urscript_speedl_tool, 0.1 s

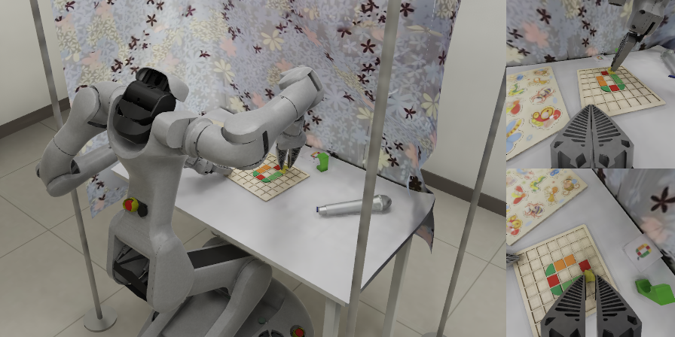R 115 1197 1774, -8 97 23, 95 0 31, 22. L -86 1215 1760, 67 61 42, 53 0 -85, 0. Camera 1234, 0 56 83, 100 0 0

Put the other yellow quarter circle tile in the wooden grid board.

speedl(in_tool([0.057, -0.012, 0.016, 0.20, 0.02, -0.67]), a=5) # right
rq_move(215) # right
speedl(in_tool([0.000, 0.000, 0.000, 0.00, 0.00, 0.00]), a=5) # left
rq_move(255) # left
